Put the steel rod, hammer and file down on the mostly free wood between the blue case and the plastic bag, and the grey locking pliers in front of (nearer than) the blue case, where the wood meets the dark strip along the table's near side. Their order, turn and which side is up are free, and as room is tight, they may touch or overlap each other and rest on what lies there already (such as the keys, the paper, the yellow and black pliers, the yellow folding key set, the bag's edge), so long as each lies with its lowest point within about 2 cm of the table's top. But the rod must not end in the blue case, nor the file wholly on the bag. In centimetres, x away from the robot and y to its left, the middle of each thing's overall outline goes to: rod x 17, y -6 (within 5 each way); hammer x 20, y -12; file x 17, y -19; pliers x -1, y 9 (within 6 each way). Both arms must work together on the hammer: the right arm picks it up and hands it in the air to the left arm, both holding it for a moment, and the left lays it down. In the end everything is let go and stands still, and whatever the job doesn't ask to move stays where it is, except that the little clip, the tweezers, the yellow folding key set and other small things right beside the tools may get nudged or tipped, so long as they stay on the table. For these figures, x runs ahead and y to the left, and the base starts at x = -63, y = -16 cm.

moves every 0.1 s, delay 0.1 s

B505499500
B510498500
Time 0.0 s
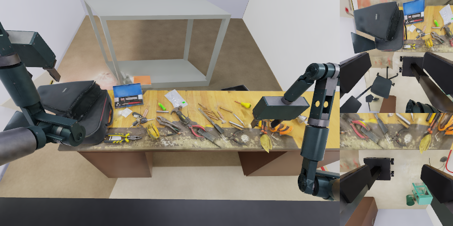C555 R604648340499600499600501502080e614632279 L400597352495598519600504504080e416604310 E500556

L500502500 B514497501
B518495501
B518494501
B519494501
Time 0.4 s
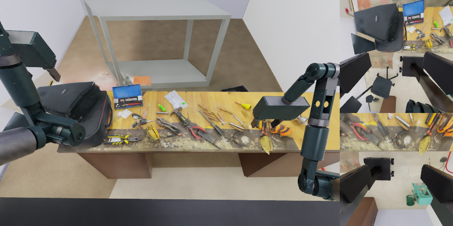C555 R599645340499600499600501502080e609629279 L395594351495598519600504504080e411602309 E500556

B519494502
B519494502
B519494501
B519494501
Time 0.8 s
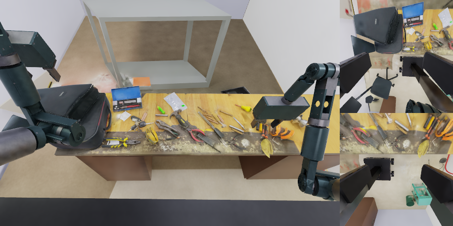C555 R601647341499600499600501502080e611631280 L397596353495598519600504504080e413604311 E500556

B518494501
B518495502
B518495502
B519495502
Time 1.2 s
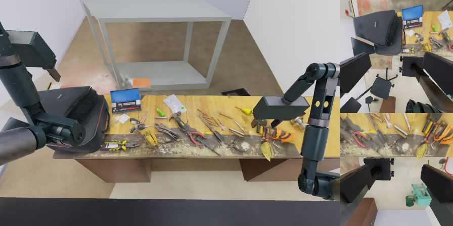C555 R603644340499600499600501501080e613628278 L399593352495598519600504503080e415600310 E500556

B519494502
B519494501
B519494501
B519494501
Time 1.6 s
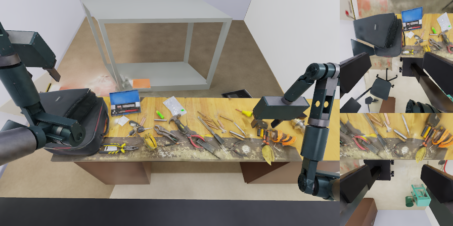C555 R604647337499600499600501503080e615631276 L400596346495598519600504505080e416604304 E500556

B519494502
B519494502
B519494502
B518494502
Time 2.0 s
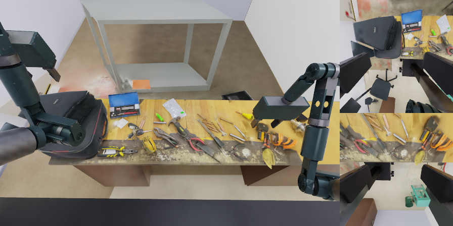C556 R603647339499600499600501502080e613631277 L399596349495598519600504504080e415604307 E500556

B518494502
B518494501
B519494501
B519494501
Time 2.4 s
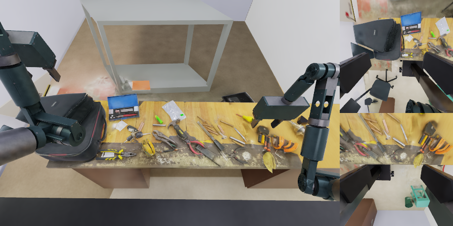C555 R602648337499600499600501501080e612632275 L399597350495598519600504503080e414605308 E500556

B519494502
B519495502
B519495502
B519495502
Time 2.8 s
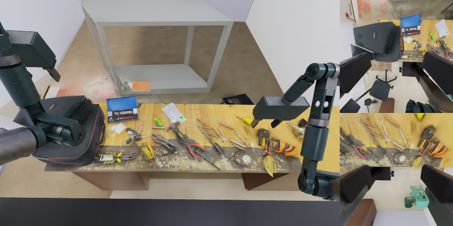C554 R603646340499600499600501500080e612629278 L400595355495598519600504502080e415602313 E500556

B519494502
B518494501
B518494501
B518494501
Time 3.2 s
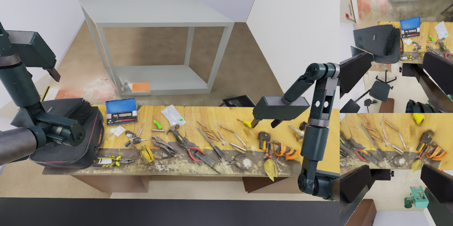C555 R604646339499600499600501501080e613629277 L401595353495598519600504503080e416602310 E500556

B519494502
B519494502
B519494502
B519494501
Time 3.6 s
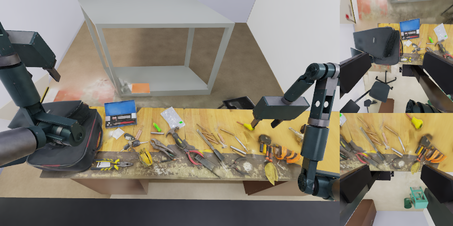C555 R602649341499600499600501502080e612633279 L398598352495598519600504504080e414606310 E500556

B519494501
B519494502
B519494502
B518494502
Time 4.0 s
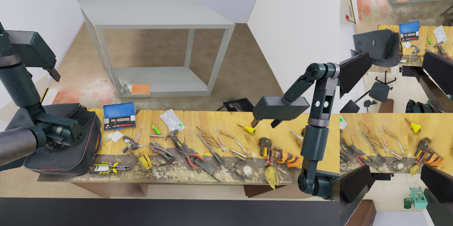C555 R603650343499600499600501501080e613634281 L400599356495598519600504503080e415606313 E500556

B513496501
B509497501
hold
hold
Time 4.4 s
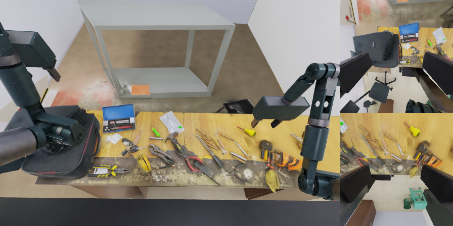C555 R603645340499600499600501503080e614629279 L400594350495598519600504505080e416602308 E500556

hold
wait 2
L503502503500502501500e500501499
L509507512500509504500e501504497
L518514523499519507500e502507495
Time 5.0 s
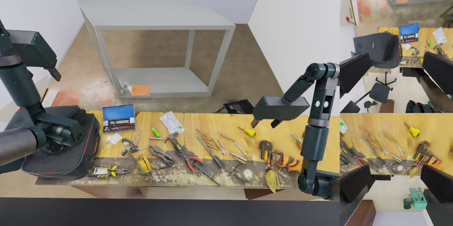C555 R604646338499600499600501501080e613630276 L401596354494598520600507497080e415604308 E500556

L530524530498527510500e503511492
L542536534497534511500e504514490
L555548534496540511500e505516487
L568560529495544511500e506517485
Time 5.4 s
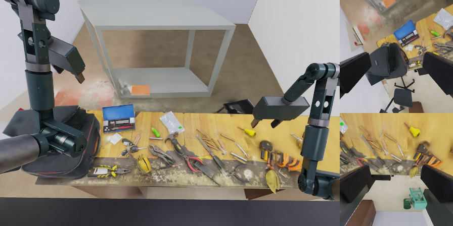C555 R604646338499600499600501501080e613630276 L419610369488597522583522448080e417609304 E500556

L577574517493546510500e506519483
L583585503492548509500e507519482
L584593486491548507500e508519481
L583598470490547505500e508518480
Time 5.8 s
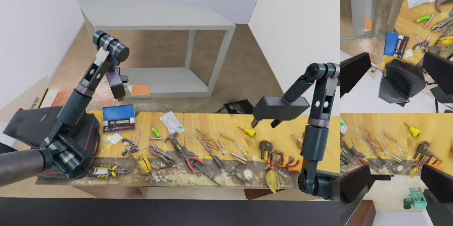C555 R604646338499600499600501501080e613630276 L456646372491598520522521405080e420616297 E500556

L576598456489544503500e508516480
L566593445489540501500e508515480
L553583441491535500500e507514481
L542571441492529500500e506511483
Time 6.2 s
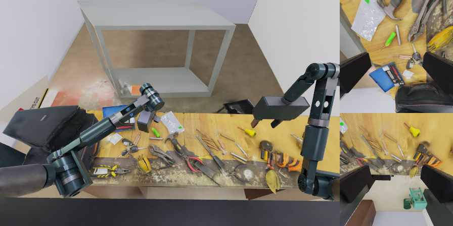C555 R604646338499600499600501501080e613630276 L485686350498600508461507408080e423623289 E500556

L530556448493523499500e506508486
L520541460495517499500e504506489
L510523476497509500500e503503494
L503508492499503500500e501501498
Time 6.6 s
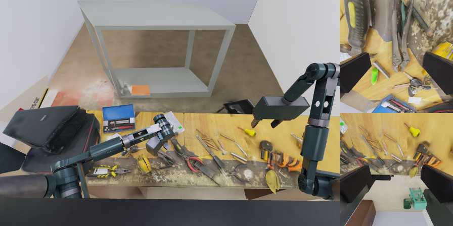C555 R604646338499600499600501501080e613630276 L494705333500600500439500421080e425626284 E500556

hold
hold
hold
hold
L501504500500500500478
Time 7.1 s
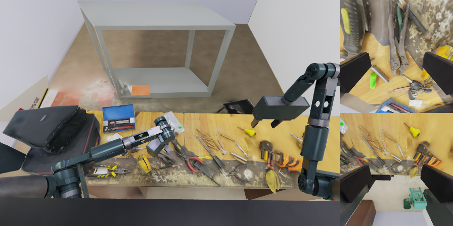C555 R604646338499600499600501501080e613630276 L495705333500600501438500421080e425626284 E500556

L501509500500500500478
L500511499500500500493
L500511499
L501511499
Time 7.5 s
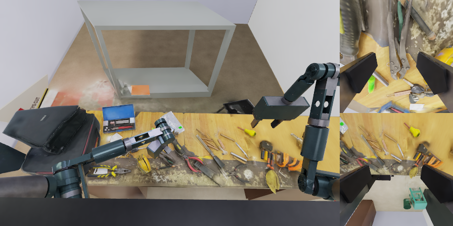C555 R604646338499600499600501501080e613630276 L495709333500600501438500421060e426626284 E500556

L501510500
L500510500
L500511500
L501511499e506501495
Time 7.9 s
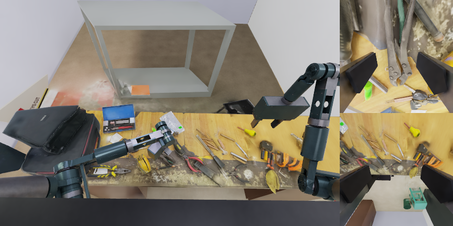C555 R604646338499600499600501501080e613630276 L495714333500600500438500421060e427626283 E500556

L500511499e506501495
L501510498
L501509499
L501507500500501500500
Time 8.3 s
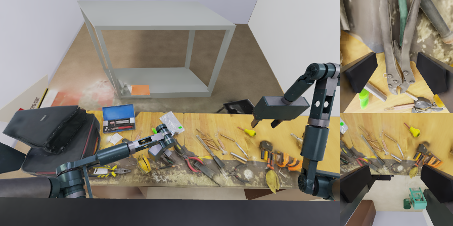C555 R604646338499600499600501501080e613630276 L496719332500600500438500421060e429626282 E500556

L500506500
L500503500500500500460
L499500500500500500460
L500500500500500500462
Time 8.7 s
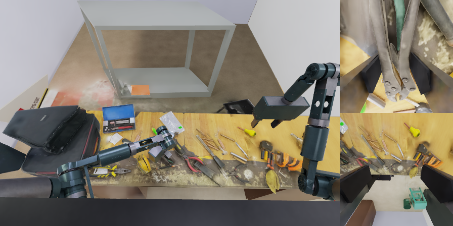C555 R604646338499600499600501501080e613630276 L496720332500600500437500422036e430625282 E500556

L500500500500500500465
L500500500500500500465
L500500500500500500465
L499489501
L499478500
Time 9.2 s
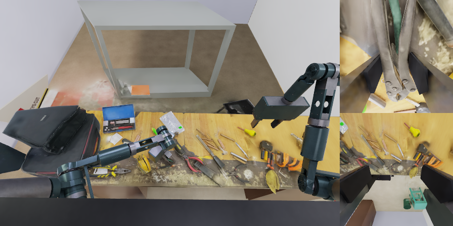C555 R604646338499600499600501501080e613630276 L495719331499600500437499422036e428626282 E500556

L490469500
L480463501
L474460501
L467461500
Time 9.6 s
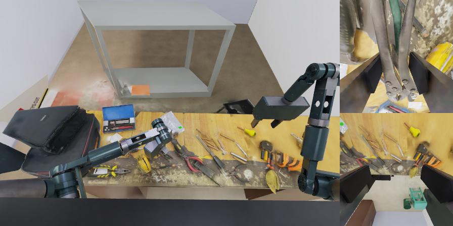C555 R604646338499600499600501501080e613630276 L489702332500600500437500422036e420629281 E500556

L468463500
L468466500
L477473501
L483479501
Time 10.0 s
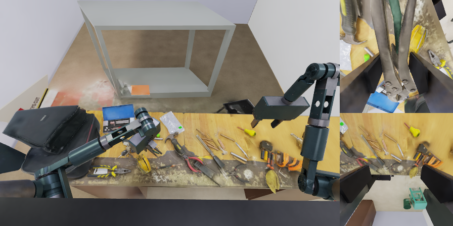C555 R604646338499600499600501501080e613630276 L476688332499600500437500422036e410631281 E500556

L491489501
L498498501
hold
hold
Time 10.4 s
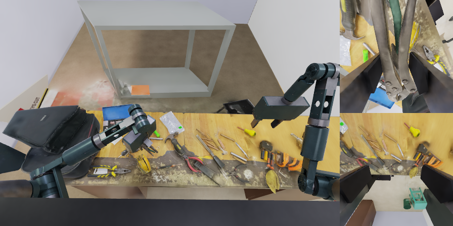C555 R604646338499600499600501501080e613630276 L473685332499600500437500422036e403632278 E500556

hold
L479518501499500499490e485506490
L427555501498499499490e450516467
L383574498499499501490e426517450
L396555495501499502490e439508456
L450523494e472502479
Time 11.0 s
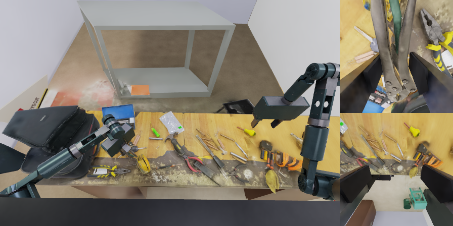C555 R603646338499600499600501501080e613630276 L435710332500600499438499421036e388636268 E500556

L491504498
hold
hold
hold
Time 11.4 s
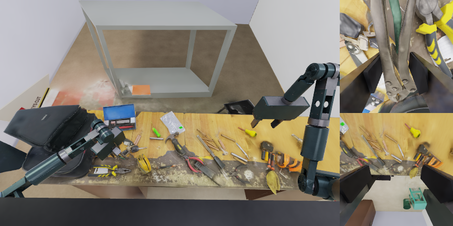C555 R604646338499600499600501501080e613630276 L433710331500600499438499422036e382637264 E500556

L498504500
L496508500
L494509500
L494509500
L494510500
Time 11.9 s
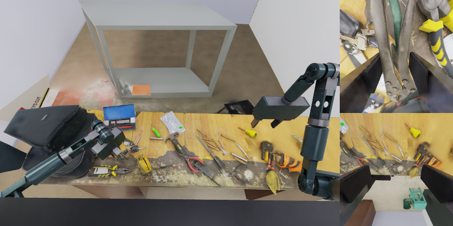C555 R604646338499600499600501501080e613630276 L432713333500600500438500422036e382636264 E500556

L494510500
L494509500500501501490
L495508500
L496506500
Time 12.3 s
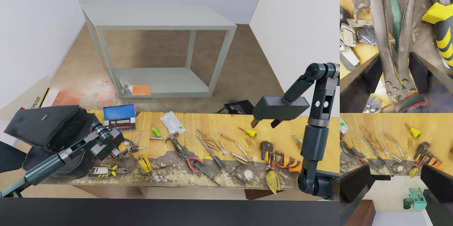C555 R604646338499600499600501501080e613630276 L430717333500600500437500422036e381636263 E500556

L497505500
L498503500500500500517
L500501500500500500517
L500500499500500500510
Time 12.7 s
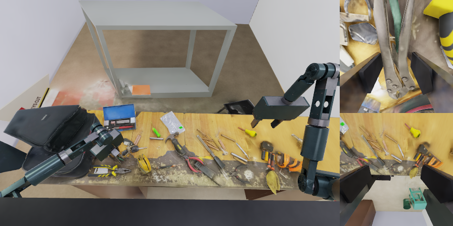C555 R604646338499600499600501501080e613630276 L429718333500600500437500422054e381636263 E500556

hold
hold
hold
L500489500
L501478500
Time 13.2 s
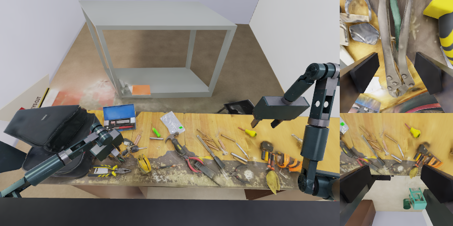C555 R604646338499600499600501501080e613630276 L429716333500600501437500422054e381636264 E500556

L510474505498494496500
L518474509496489493500
L521477511496487492500
L522480511496486492500
